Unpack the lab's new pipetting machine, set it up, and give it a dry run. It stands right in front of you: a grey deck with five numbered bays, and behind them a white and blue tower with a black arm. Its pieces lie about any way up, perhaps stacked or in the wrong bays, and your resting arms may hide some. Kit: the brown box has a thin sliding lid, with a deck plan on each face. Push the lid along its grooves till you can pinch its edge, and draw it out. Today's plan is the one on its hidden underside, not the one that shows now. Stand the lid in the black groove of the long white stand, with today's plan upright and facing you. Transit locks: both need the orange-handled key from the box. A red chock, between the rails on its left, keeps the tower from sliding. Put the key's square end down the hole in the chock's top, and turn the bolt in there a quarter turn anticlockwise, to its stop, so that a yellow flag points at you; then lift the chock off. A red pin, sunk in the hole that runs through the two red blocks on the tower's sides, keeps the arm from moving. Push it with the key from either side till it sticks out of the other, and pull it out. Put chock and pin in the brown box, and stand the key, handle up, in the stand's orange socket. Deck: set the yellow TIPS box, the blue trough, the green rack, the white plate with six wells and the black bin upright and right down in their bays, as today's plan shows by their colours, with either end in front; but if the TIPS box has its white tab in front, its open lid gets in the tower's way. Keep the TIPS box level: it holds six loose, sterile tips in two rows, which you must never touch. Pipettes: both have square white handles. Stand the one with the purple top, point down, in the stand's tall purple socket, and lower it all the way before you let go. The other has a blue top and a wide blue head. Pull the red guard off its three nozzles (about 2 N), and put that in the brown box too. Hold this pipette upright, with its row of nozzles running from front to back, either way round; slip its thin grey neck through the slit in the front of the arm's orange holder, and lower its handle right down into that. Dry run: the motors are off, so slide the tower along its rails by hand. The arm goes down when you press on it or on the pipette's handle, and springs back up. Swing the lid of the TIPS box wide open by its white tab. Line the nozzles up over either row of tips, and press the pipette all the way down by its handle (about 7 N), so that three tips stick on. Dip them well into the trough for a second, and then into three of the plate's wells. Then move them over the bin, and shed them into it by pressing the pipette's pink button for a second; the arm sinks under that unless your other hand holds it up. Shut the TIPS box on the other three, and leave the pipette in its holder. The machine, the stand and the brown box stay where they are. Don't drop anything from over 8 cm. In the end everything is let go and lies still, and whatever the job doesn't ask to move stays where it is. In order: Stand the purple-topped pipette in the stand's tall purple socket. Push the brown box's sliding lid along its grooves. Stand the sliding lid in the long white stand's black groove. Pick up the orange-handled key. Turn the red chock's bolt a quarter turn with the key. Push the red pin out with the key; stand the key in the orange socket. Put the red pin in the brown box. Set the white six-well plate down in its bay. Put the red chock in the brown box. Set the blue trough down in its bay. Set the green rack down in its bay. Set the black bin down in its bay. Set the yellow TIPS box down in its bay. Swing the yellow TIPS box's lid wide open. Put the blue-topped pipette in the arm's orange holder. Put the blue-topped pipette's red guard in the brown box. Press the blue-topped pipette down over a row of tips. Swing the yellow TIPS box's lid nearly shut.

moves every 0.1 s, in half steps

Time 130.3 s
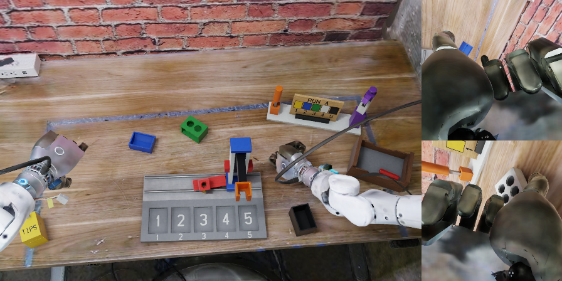C560 R564777392534571562588500452077e620668298 L418716356472591531526476593059e385691227

R500510500
hold
hold
hold
R500500500500500500460
R500500500500500500460
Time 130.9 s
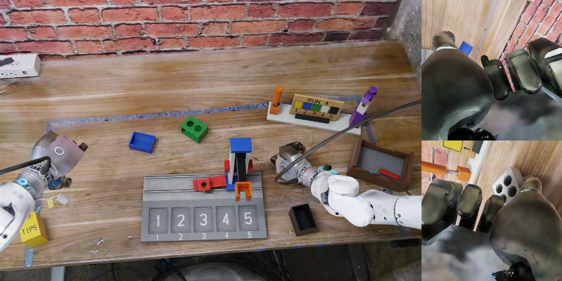C560 R564778392534571562588500452051e620668298 L418716356472591531526476593059e385691227

R500500500500500500486
R500500500500500500491
R500500500500500500491
R500500500500500500491
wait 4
R500482500
R500464500
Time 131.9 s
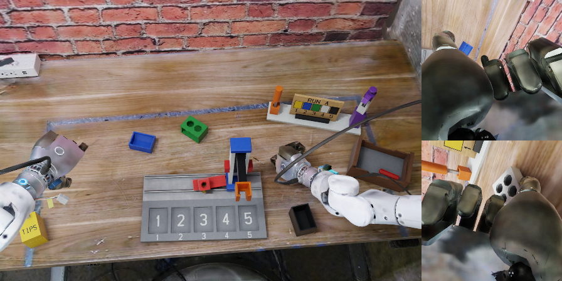C560 R564777391534571562588500452049e621667297 L418716356472591531526476593059e385691227

R493438479508486507490
R485424457513474515490
R485436427513468519490
R484446417515462519490
R474468408513464515490
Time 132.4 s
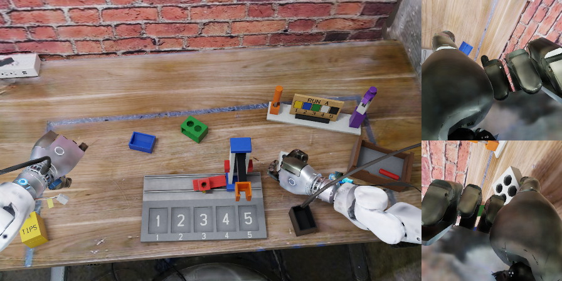C560 R556761377504565576597516481049e630663282 L418716356472591531526476593059e385691227

R470484408509470509490
R454502405506474504490
R450514406504476500490
R445520402502476498490
R445520402500476498490e500498502
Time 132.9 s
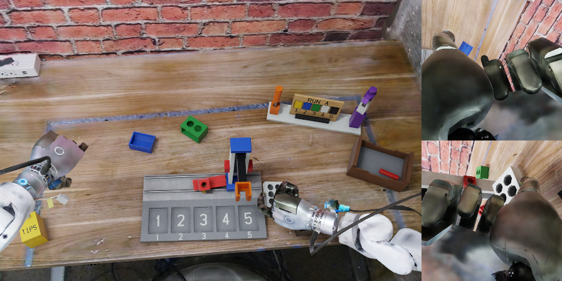C560 R544762354484561578598517506049e632664275 L418716356472591531526476593059e385691227

R434520413498480494490e492496526
R421518428499484490490
R400514461495496488490
R389520484487506485490
R376516501485510483490
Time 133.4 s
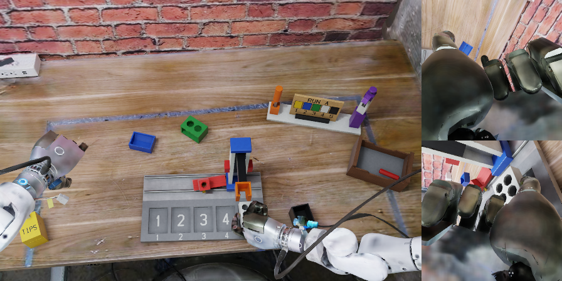C560 R525768345492567574600506505049e626665289 L418716356472591531526476593059e385691227

R371512511485512481490
R410502504493504489490
R450492493
R492502493
hold
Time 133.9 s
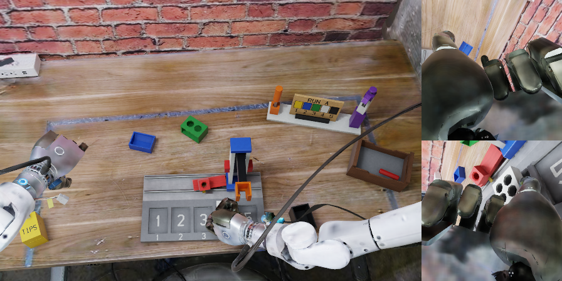C560 R511769346499571570600500501049e615667304 L418716356472591531526476593059e385691227

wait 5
R504502498
R506504496502500502490
R506510498
R506518498
R504512500
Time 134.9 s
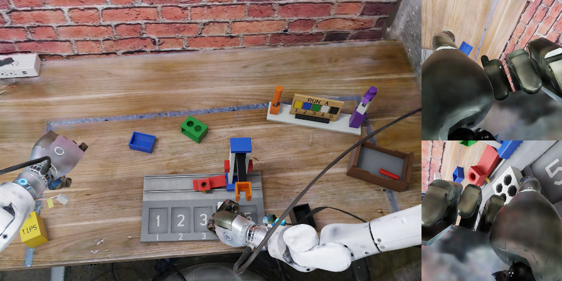C560 R512771346499570571600500501049e616668303 L418716356472591531526476593059e385691227

R500512498
R498512500
R498510500
R498506500
R498506500
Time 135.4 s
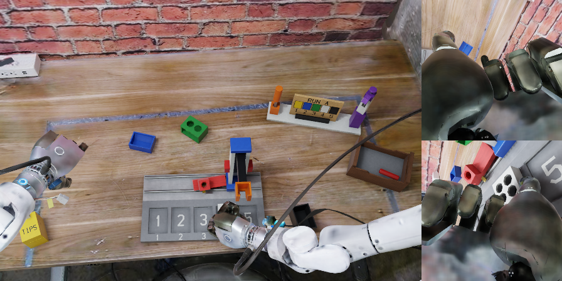C560 R513774345499570571600500501049e615670304 L418716356472591531526476593059e385691227

R498508500
R498508500
R498508500
R500508500
R502508500
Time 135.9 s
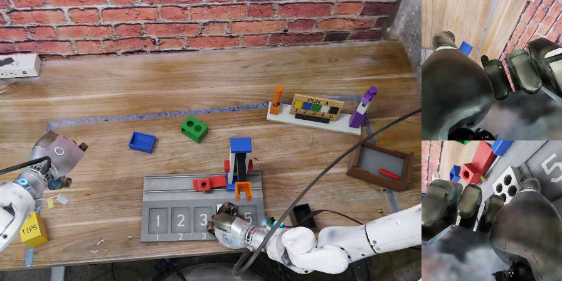C560 R512775346499570571600501501049e614671304 L418716356472591531526476593059e385691227

R502506498
R502504498
hold
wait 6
R502502500498500500533
R502502500498500500533
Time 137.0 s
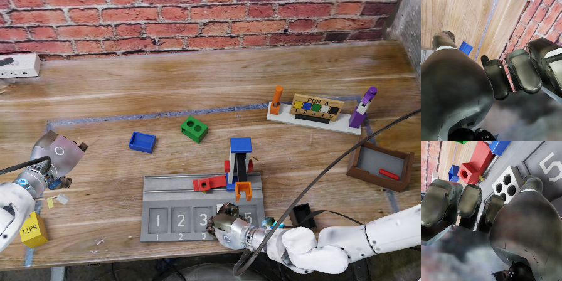C560 R512776345499571571600501501066e614671304 L418716356472591531526476593059e385691227

R502500500500498500520
hold
R498496504
R498494504
R498494504
R498494506
R498496506
R498474496
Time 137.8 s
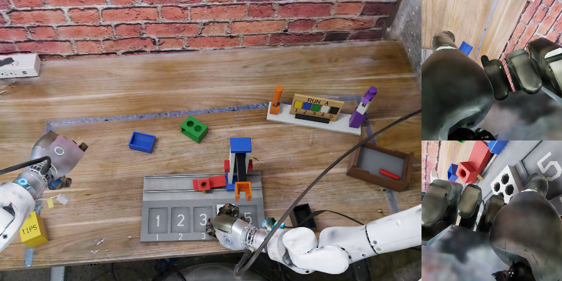C560 R513776344499571570600500502076e615671304 L418716356472591531526476593059e385691227

R499454488
R497438484
R497436486
R496458494
R498480504
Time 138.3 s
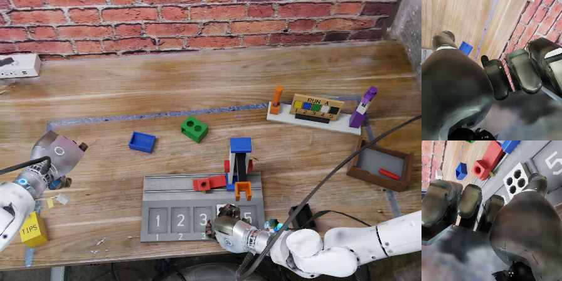C560 R512766340498571570600501502076e618666301 L418716356472591531526476593059e385691227

R500492506
R498494504
R498494504
R498494504
R498494504
R498494504
R498494504
R498496502
R498496502
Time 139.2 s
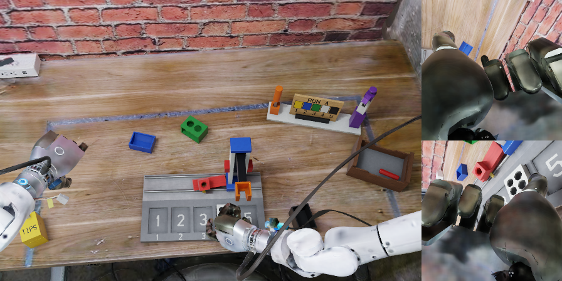C560 R513765341498571571600501502076e618666301 L418716356472591531526476593059e385691227

hold
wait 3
R466490474498522504481
R433482447493542510481
R415486430489544521494
R428498443490546527500
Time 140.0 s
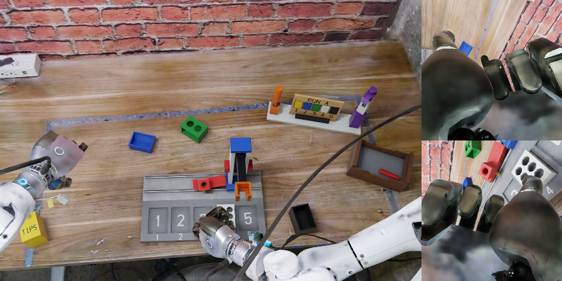C560 R504761337513572568596508472058e608679306 L418716356472591531526476593059e385691227

R450506468492548528500
R461512479492548530500
R470512494492548530500e447612456
R474514500492548530500e450610440
R479512507494550530500
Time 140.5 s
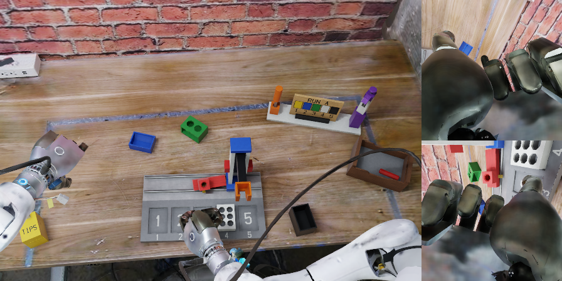C560 R497761337522578558571528435058e593705299 L418716356472591531526476593059e385691227

R479512511494552530500
R477510520494550530500e444616376
R486514525492552532500
R499512550492550532500
R501502576492544532500e432540445
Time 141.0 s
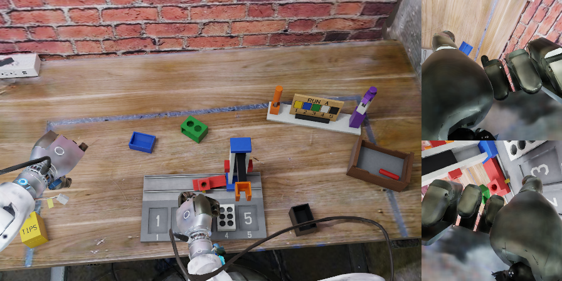C560 R494761348523585547530540413058e579725280 L418716356472591531526476593059e385691227

R507486603498528526500e460520471
R517484607501516520500
R517490567501508508500
R510488529
hold
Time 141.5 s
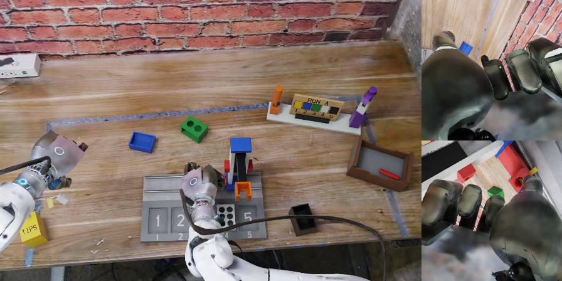C560 R496758364518587545517542411058e575726279 L418716356472591531526476593059e385691227

Re499504492
Re499504492
hold
hold
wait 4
R500512504
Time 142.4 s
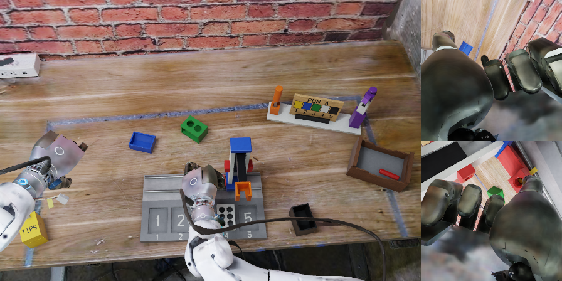C560 R496758364518587545517543411058e574727278 L418716356472591531526476593059e385691227

R502524506
R506538506
R505544508e496512474
R506546506e494512472
R508548505
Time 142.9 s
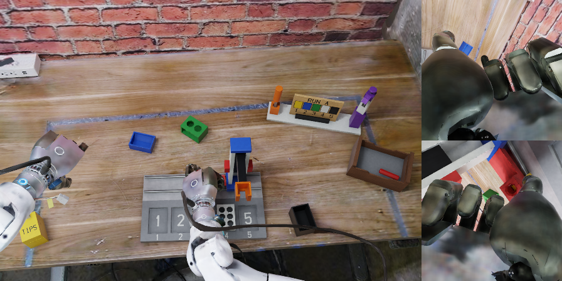C560 R496767366517587546517543411058e573728275 L418716356472591531526476593059e385691227

R506530502
R504510500
hold
hold
R502500500500500502460
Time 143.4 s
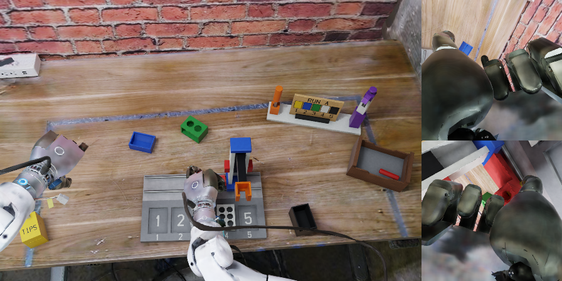C560 R496769366517588545517542411045e573728274 L418716356472591531526476593059e385691227

R502500500500500502460
R502502500500500500485
R502502500500500500492
R502502500500500500492
R502502500500500500492
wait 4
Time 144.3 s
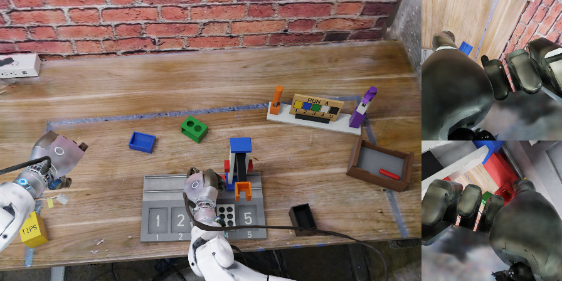C560 R496769367517588545517543411028e573728274 L418716356472591531526476593059e385691227

R500488500 L507510511500500500518
R496474500 L512520523498500498518
R492462501 L516528527496500498510
R490458505 L516526529496500500500
R494462470502502500490 L518526529496500500500
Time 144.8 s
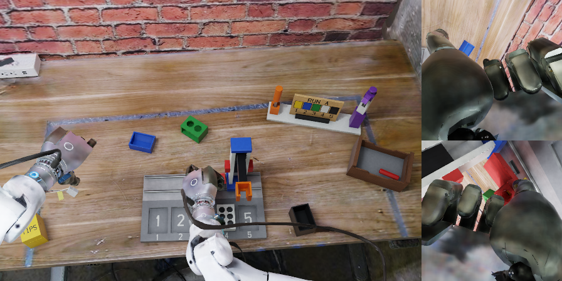C560 R496763365518587545516542411028e573728273 L422721361473592529526478594076e383689233

R499466432500506498490e488520443 L516526529496500500500
R497486396496506498490e484530407 L514526529
R502504378494508498490 L514526529496500500500
R507510374494508498490 L516526529
R505506374494508498490e483516375 L516524531496500500500e507518543
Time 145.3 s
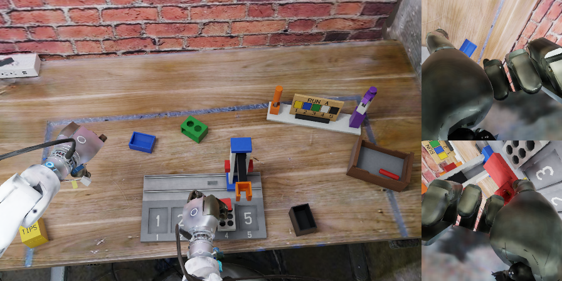C560 R499758342525586545512543411028e571733256 L425728368473593526526481595076e382687241

R507504376494508498490e480508358 L516524531e511528543
R515510373490510499490 L520522533496502498500
R551508407486512499490 L518522531
R580502443486512499490e533484406 L516522531496500500500
R604492497490512499490e543482427 L518524531
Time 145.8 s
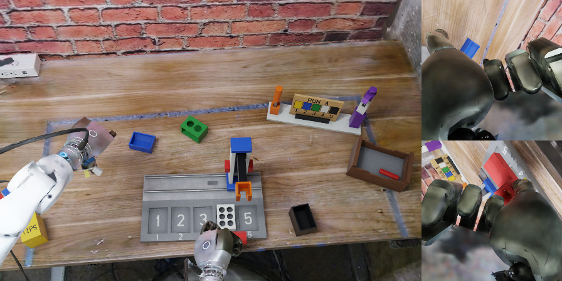C560 R509757322529589536505537407028e573732232 L429735375473594523526485595076e385692250

R613500518486514501490 L520522531496500500500
R620492538490514501490 L520522531
R617486544492512501490e547486483 L520522531498500498500
R617484546492512499490e538484475 L518524531496500498500
R620488540492514499490 L518526529
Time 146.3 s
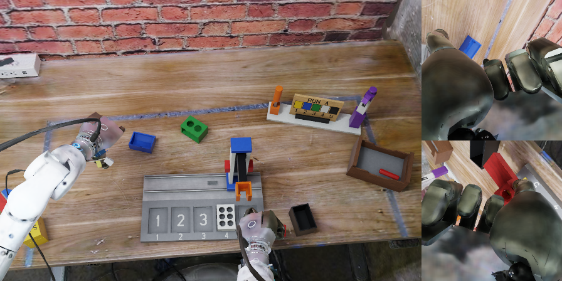C560 R536757330530593523495525403028e584729226 L433741382473594519526488596076e389697259

R621486542492512499490 L518524531496500500500
R621484546492512499490e530488496 L520524529
R621480550494512498490e515492491 L520524529496502498500
R621484544492514499490 L520524529
R621484544492514499490 L518524531496500500500
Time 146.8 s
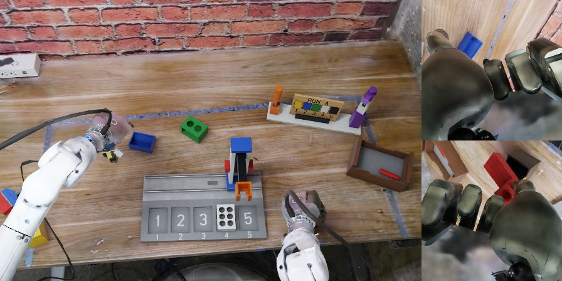C560 R562757339529595510486515402028e593727229 L437748388474595517526490596076e394700267

R625480549494514498490e522496524 L520524529
R623480553494514498490e514498529 L520524529496500500500
R621484550492514499490 L520526529496500498500
R616482562492514499490 L520524531496500498500
R613480572492512497490 L520524531496502500500
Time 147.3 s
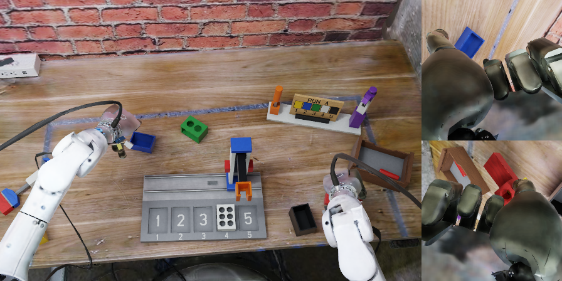C560 R588755351528596498477505403028e599725239 L441755395474596513526494596076e400703275

R602480585494512500490 L520524531496502500500
R596480593494512502490 L520524529
R588480596492510501490 L518524529496500500500
R587478598490508501490 L520526529
R585478598492508501490 L520524531496500498500
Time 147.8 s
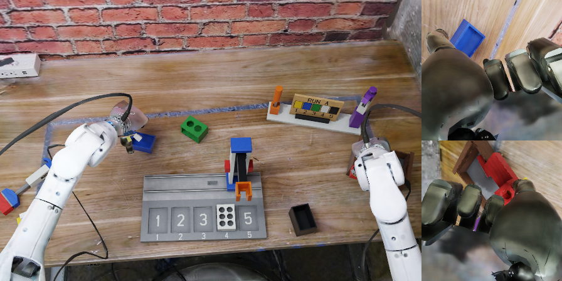C560 R609754371526596487470495405028e604720262 L445761402475596510526497596076e407703282

R587478598492510501490e529444604 L520524529
R584480596492510503490e529434606 L518524529496500500500
R588478596490510501490 L520524529494500500500
R554482562496506500490 L515512519
R518484529 L505500508
